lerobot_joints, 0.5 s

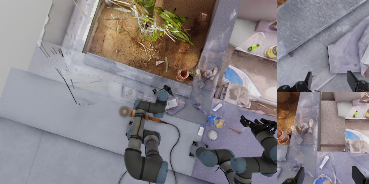R joints -71 -53 -111 -77 81 15, 379 -360 425, 50 1 -87, 2 -100 0, 87. L joints -85 -80 -135 -54 90 39, 359 204 88, 0 0 -100, -56 -83 0, 69. Camera 282 353 1422, 5 2 -100, 30 -95 0
{"right_j1.pos": -71.2, "right_j2.pos": -53.3, "right_j3.pos": -111.2, "right_j4.pos": -76.7, "right_j5.pos": 81.3, "right_j6.pos": 15.0, "right_grip.pos": 99, "left_j1.pos": -84.6, "left_j2.pos": -80.4, "left_j3.pos": -135.2, "left_j4.pos": -54.3, "left_j5.pos": 90.1, "left_j6.pos": 38.8, "left_grip.pos": 79}

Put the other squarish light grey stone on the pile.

{"right_j1.pos": -71.2, "right_j2.pos": -53.3, "right_j3.pos": -111.2, "right_j4.pos": -76.7, "right_j5.pos": 81.3, "right_j6.pos": 15.0, "right_grip.pos": 100, "left_j1.pos": -58.1, "left_j2.pos": -76.0, "left_j3.pos": -143.0, "left_j4.pos": -51.0, "left_j5.pos": 90.1, "left_j6.pos": 34.1, "left_grip.pos": 79}
